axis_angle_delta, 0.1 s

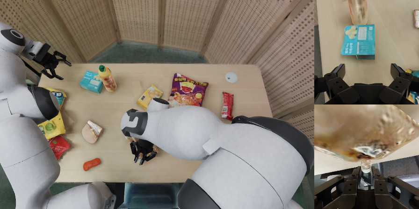R 168 49 72, -64 31 -70, -43 -90 0, 19. L 632 470 109, -20 -60 -77, -95 31 0, 85. Camera 119 -36 924, 36 0 -93, 0 -100 0

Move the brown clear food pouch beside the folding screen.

right position: 0.0 0.2 -0.4; rotation: -0.15 0.30 0.94 0.2; gripper: 0.0
left position: 0.0 0.0 0.0
